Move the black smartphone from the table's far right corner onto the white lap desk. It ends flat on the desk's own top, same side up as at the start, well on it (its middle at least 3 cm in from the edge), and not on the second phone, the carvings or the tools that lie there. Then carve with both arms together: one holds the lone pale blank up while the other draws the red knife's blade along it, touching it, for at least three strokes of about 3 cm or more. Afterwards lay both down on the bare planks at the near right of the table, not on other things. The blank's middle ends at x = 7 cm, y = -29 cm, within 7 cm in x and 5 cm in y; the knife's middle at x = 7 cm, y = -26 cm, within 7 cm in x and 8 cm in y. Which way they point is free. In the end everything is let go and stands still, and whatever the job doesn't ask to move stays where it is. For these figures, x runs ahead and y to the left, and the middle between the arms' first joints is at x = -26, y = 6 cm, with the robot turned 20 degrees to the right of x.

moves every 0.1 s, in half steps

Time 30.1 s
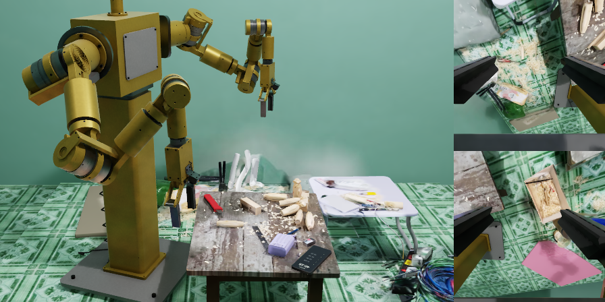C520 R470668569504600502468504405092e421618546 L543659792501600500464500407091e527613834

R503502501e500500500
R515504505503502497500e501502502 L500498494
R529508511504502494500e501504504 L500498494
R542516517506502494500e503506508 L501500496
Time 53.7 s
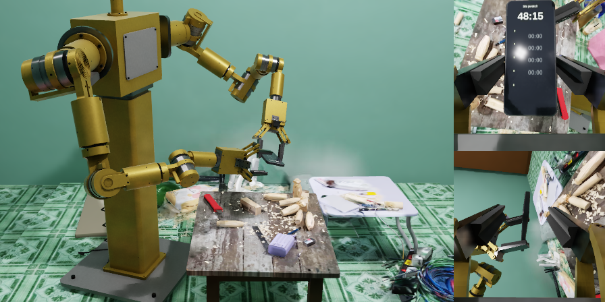C520 R537667679578527557479596483064e410645582 L544675698491583444405476480070e526618810

L698556537500436500490e483524512
L730582583502426499490e478528516
L736610636508418497490e475532520
L715632688514418497490e473532520
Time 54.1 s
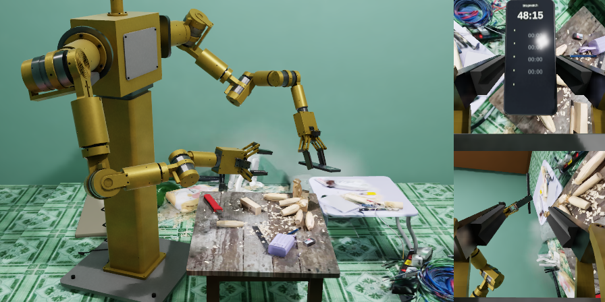C520 R537667679578527557479596483064e410645582 L594693721525584452431481430070e522624813

L677644725518426498490e473532518
L630646747521434499490e473530518
L580634737521444499490e475528518
L536616706522458501490e478522514
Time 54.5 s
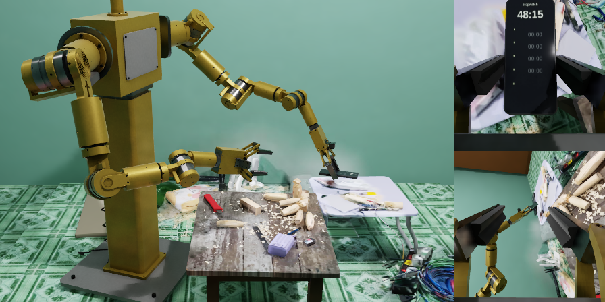C520 R537667679578527557479596483064e410645582 L619722771544588481470495405070e516630817

L509588659518472502490e483516511
L500552594511484500490e489510506
L497522533503494501490e496504501
L498504505
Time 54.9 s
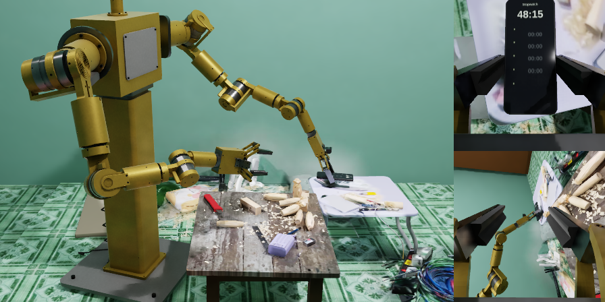C520 R537667679578527557479596483064e410645582 L620731788545589492480501402070e514632819

hold
hold
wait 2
L500516500e500500489
L498544501504500499490e499502475
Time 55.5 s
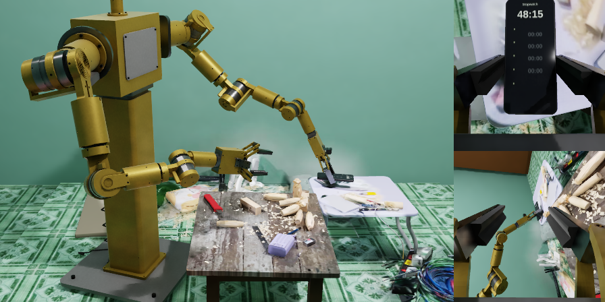C520 R537667679578527557479596483064e410645582 L620733788545589492481501402070e514632818

L492550501e500500470
L495524498e500500483
hold
hold
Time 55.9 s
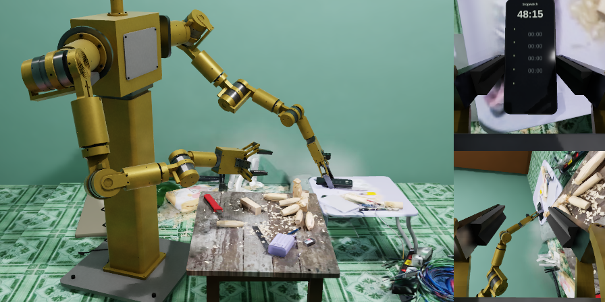C520 R537667679578527557479596483064e410645582 L619738788545589493481502402070e514632814

hold
hold
L500498500502500499522
L499496498502500499522
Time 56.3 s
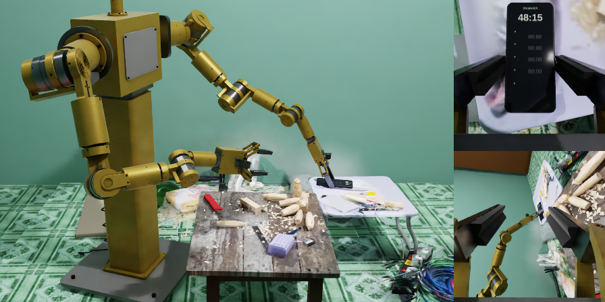C520 R537667679578527557479596483064e410645582 L620737788546589493481503402080e514632814

L499498498500500500518
L500500500
hold
hold
L500496500e499500503
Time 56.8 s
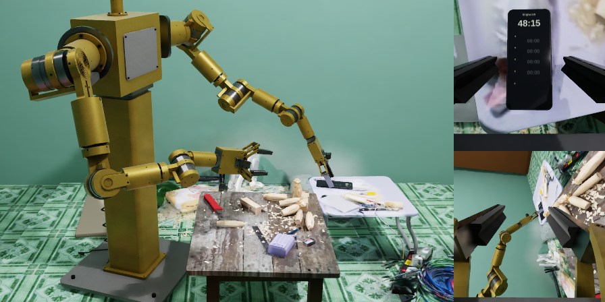C520 R537667679578527557479596483064e410645582 L620737787546589493481502402090e514632814

L501488496e499500504
L502478489e498502511
L500466483497502499500e497502516
L498454477e494504524
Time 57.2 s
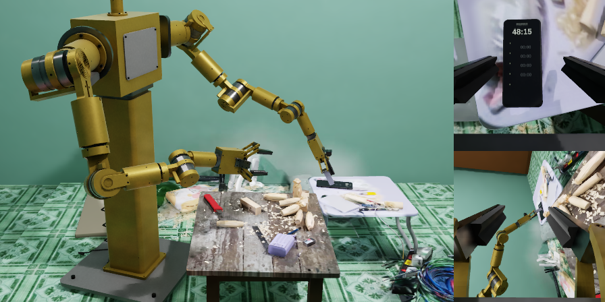C520 R537667679578527557479596483064e410645582 L619731784546589492480502402090e514632816

L493448475497502499500e495502527
L487442471497504497500e494502530
L476438470497506499500e493502532
L466434470498506501500e493500534
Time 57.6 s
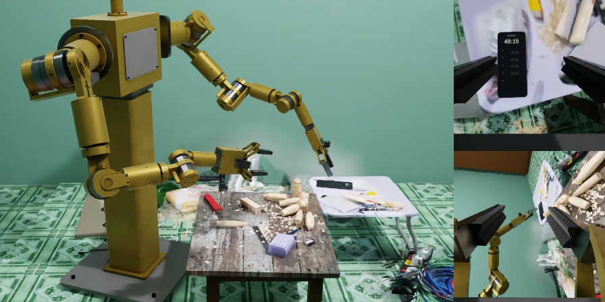C520 R537667679578527557479596483064e410645582 L615719777546588489477499403090e513633822

L458430466497508499500e493500534
L448432468499510498500e492500537
L439436471500510500500e493496534
L430442478503510501500e495496534
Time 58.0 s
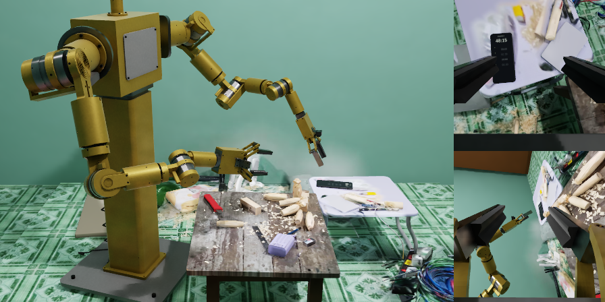C520 R537667679578527557479596483064e410645582 L603704770544588485471499404090e511632829

L426442482503512501500e495496534
L423448487503512501500e493496532
L422454496504510501500e492494531
L425460499504512501500e493494528
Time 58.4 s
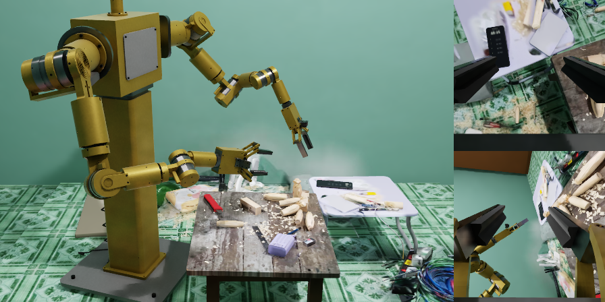C520 R537667679578527557479596483064e410645582 L586694768542589484463501407090e510631836

L432464499503512501500e494494525
L440470505503508501500e495496521
L452478509504506499500e495496517
L464484507504506499500e497496514
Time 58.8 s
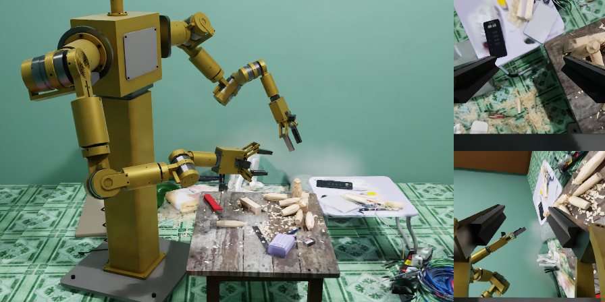C520 R537667679578527557479596483064e410645582 L574688769541590484457503410090e509630840

L481492505e498498507
L494496502e499500503
hold
hold
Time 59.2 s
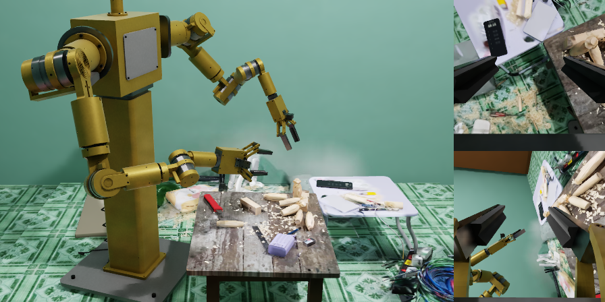C520 R537667679578527557479596483064e410645582 L572687769541590484457503410090e509630840

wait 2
L493508492501502502500e499502498
L469524467503510501500e497506486
L434542437505520502500e495514474
L397560410506530504500e490520461
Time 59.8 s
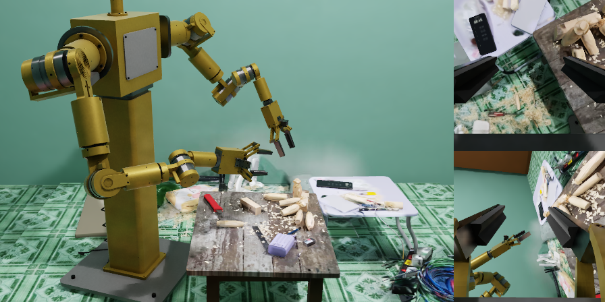C520 R537667679578527557479596483064e410645582 L563694760537591483448505415090e508632836

L368570393506536504500e487524452
L338574387506542506500e484526444
L316570386505546507500e480526439
L302562395500546506500e474526439
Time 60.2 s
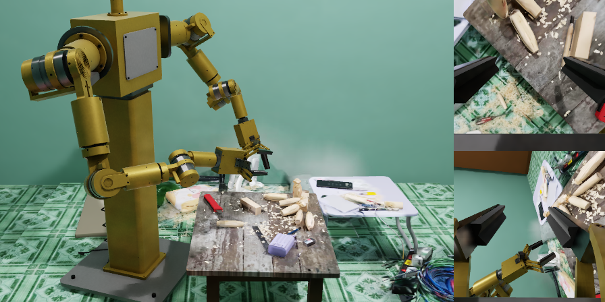C520 R537667679578527557479596483064e410645582 L528709737528593476424506435090e505637825

L295554410500546506500e471526443
L306544430500542506500e471522444
L332530446498536507500e474518452
L371518466498526505500e480512467
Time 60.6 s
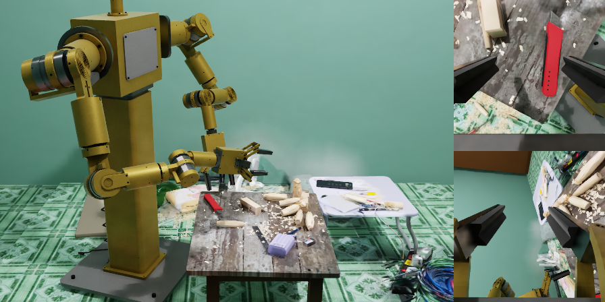C520 R537667679578527557479596483064e410645582 L492717723516594469409502459090e499641816

L421510482499516503500e486508479
L470504494501508502500e493504492
L495500498
hold
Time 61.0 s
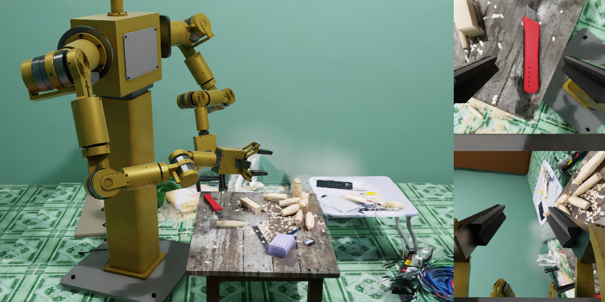C520 R537667679578527557479596483064e410645582 L484718721513594468407500464090e498642813

hold
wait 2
R498506507498498501500e503498501
R492524526493494505500e513498508
R484546549488486509500e528494518
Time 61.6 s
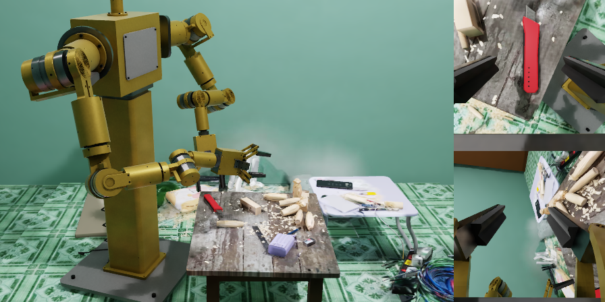C520 R535672683575531559477595479064e412645584 L484717721513594468407500464090e498642813

R474564569481480513500e542490527
R463580579475474518500e554486538
R451588582468468518500e561480546
R441592572463468520500e569472549
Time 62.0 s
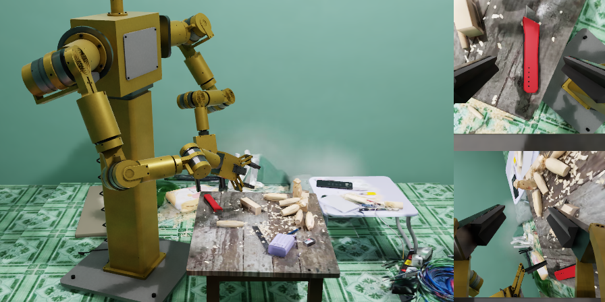C520 R524693698556554563471584454064e422641591 L484717721513594468407500464090e498642813

R433590556458466519500e573464554
R429584534454462519500e574456558
R429578504449462518500e572450559
R438560476447466517500e568444558
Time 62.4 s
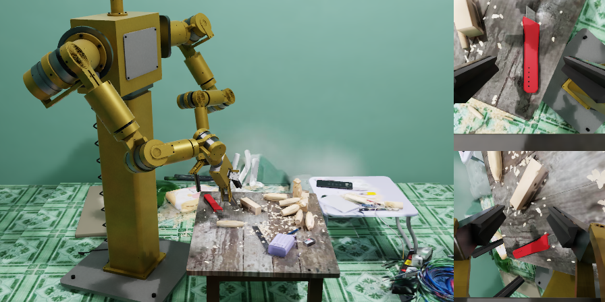C520 R507713700528583548476555420064e436633602 L484717721513594468407500464090e498642813

R447544449446470515500e563442556
R462526431448472510500e554442550
R474508418452478509500e544444546
R485494416456484507500e537450542
